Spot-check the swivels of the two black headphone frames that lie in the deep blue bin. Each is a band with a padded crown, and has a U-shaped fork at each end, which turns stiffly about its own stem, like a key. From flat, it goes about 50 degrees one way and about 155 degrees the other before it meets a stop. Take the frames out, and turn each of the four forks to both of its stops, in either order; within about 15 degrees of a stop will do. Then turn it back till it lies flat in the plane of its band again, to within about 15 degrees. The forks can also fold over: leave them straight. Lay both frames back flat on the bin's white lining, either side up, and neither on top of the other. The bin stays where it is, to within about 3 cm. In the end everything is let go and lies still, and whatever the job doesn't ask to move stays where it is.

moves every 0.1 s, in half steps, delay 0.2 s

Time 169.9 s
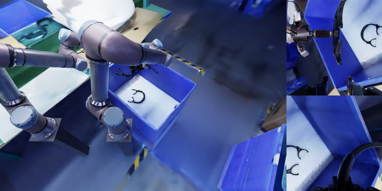C557 R482720449438578493422437494020 L444684466569565530433574492039

R485476506487512505490 L527514500
R492486502494506501490 L515506501
R494492501 L506502501
R496494501
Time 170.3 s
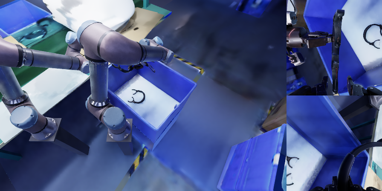C557 R478714450433574492426434512020 L451688466569565530433574492039

R498496500
R498496500 L496498499
L496498499
L496498499
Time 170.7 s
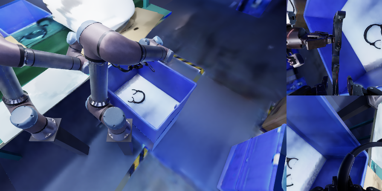C557 R478714450433574492426434513020 L452689466569565530433574492039

L496498499
L496500499
hold
hold
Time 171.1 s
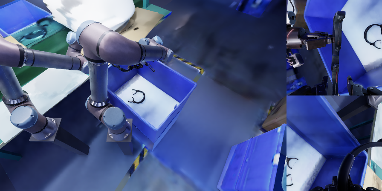C557 R478713450433574492426434513020 L452688466569565531433574492039

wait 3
L512508505
L521516509
L544534518504500499500
L566548527508500500500
L571552528508500500500
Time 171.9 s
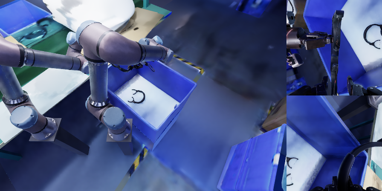C557 R478713450433574493426434513020 L452689466569565530433574492039

L568550526508500500500
L550536519506500499500
L532522511
L516510506
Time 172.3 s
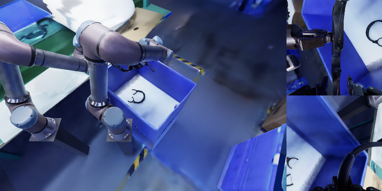C557 R478713450433574492426434513020 L459695469569564532433574495039

L507504502
L504500501502500500460
L502500501500500500460
L502500500495496497460
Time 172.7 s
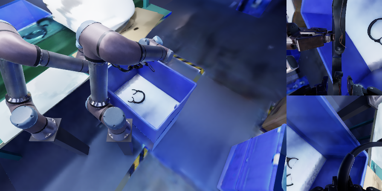C557 R478713450433574492426434513020 L462697470570564533434575495039

L502500500488490495490
L502500500458462481469
L502500500430436466483
L502500500404414454483
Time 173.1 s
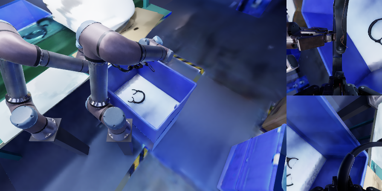C557 R478713450433574492426434513020 L462697470570564533434575494017

L502500500388398447483
L502502500406416455490
L502502500430438468490
L502502500458462480490
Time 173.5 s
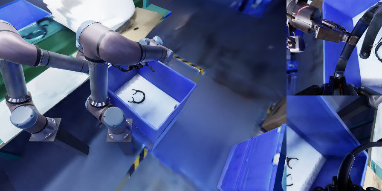C557 R478713450433574492426434513020 L462696470570564533456574449016

L502502500477480489490
L502502500519518510490
L502502500556552527490
L502502500589582544490
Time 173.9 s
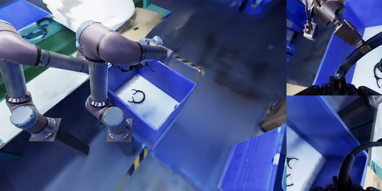C557 R478713450433574492426434513020 L462696470570564533476564427016

L502502500610600553490
L500502500622610559490
L500500500626616559490
L502500500631618562490
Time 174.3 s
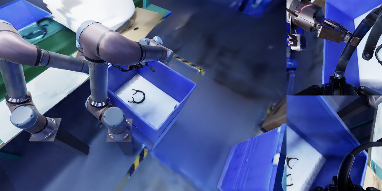C557 R478713450433574492426434513020 L462697470570564533450576459016

L502500500633622564490
L502500500636624565490
L501498498640628566490
L501498498642630568490
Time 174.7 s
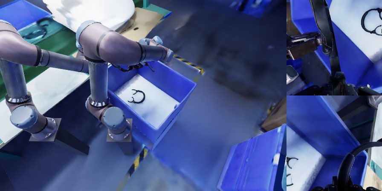C557 R478713450433574493426434513020 L462697470570564533428566524016

L501498498645634569490
L501498498649636570490
L501498498652640574490
L501498498656642575490
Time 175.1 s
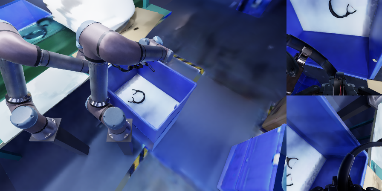C557 R478713450433574492426434513020 L462697470569564533438530572016

L501498498659646576490
L501498498661648578490
L501498498666650579490
L503498497640630566490
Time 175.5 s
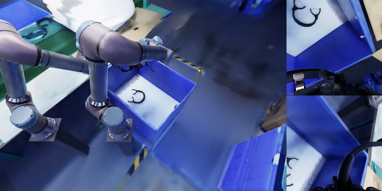C557 R478713450433574492426434513020 L462697470569564533482471594016

L503498497617608556490
L503500497589582542490
L503500497561556528490
L503500497502502501490
